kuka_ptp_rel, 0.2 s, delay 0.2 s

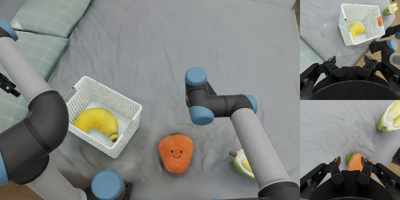R joints -162 -93 112 -108 -98 71, 389 -17 221, 3 -14 -99, -79 -61 6, 61. L joints -123 -72 67 -62 -105 90, 224 724 345, 0 -46 -89, -50 -77 40, 85. Camera -150 36 1180, 50 14 -86, 28 -96 0

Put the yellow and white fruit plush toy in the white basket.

R: PTP_REL {A1 -8.38, A2 -5.59, A3 8.11, A4 -2.90, A5 -2.27, A6 6.84}
R: GRIP(61.4)
